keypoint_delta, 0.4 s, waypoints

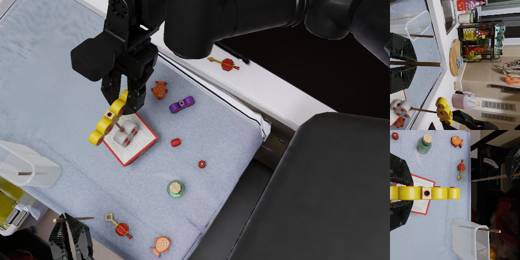R -151 665 201, -28 86 -42, -84 0 55, 22. L -244 667 -20, -36 18 92, 93 1 37, 5. Camera 926, 0 97 22, 100 0 0

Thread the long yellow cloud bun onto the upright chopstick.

R501510498478500515516500491 L500500500496500498505500502
